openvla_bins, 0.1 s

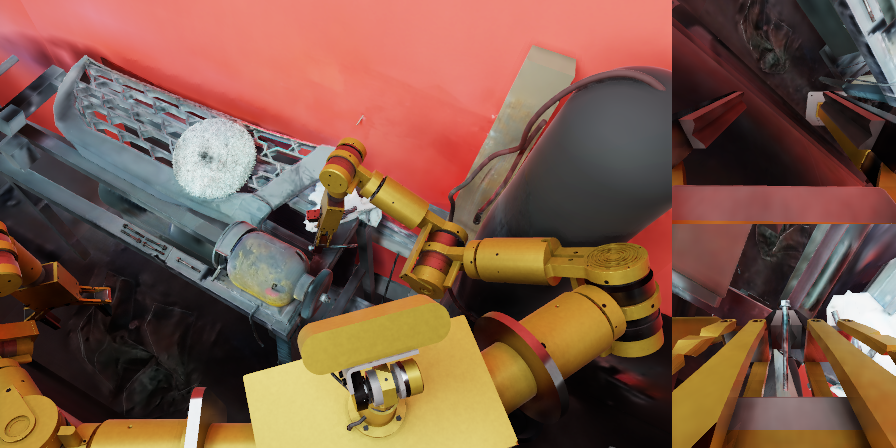R -47 57 1390, -21 55 81, 0 -83 56, 7. L -532 202 1116, -1 49 87, 96 -23 14, 91. Camera 1255, 0 -51 -86

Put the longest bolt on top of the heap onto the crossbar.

130 129 128 128 129 127 0 128 128 128 128 128 128 255
